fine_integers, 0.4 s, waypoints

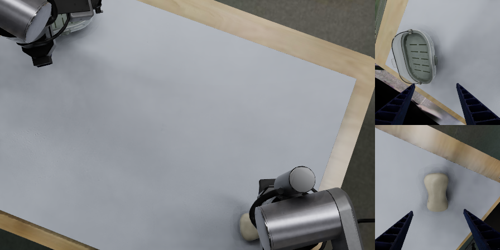R 226 -93 72, 0 0 -100, -91 -40 0, 91. L 415 416 97, 19 5 -98, -81 -56 -19, 76. Camera 160 29 1125, 18 7 -98, 36 -93 0
22605,-9344,7208,-26283,17129,-17,9091,41465,41612,9691,-26470,14000,-2180,7635

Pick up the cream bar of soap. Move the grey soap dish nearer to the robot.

22795,-9324,3450,-26338,17181,-90,7617,44063,39870,7385,-26500,13180,-2121,3337
